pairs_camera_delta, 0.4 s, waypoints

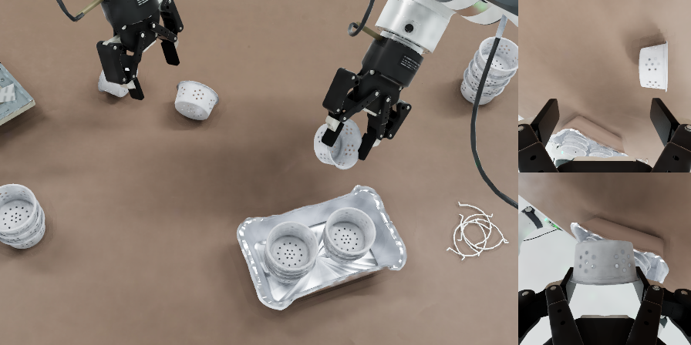R 123 -35 867, -45 87 18, 74 26 62, 69. L -152 -136 897, 17 72 67, 50 -65 57, 88. Camera 867, 7 -48 -88

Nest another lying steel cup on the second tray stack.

R: position x=+14 y=+82 z=-51 rotation rx=-21.1 ry=+7.3 rz=+0.5 grip=-40 | L: position x=-76 y=-68 z=+64 rotation rx=+5.0 ry=-14.6 rz=+6.3 grip=-1
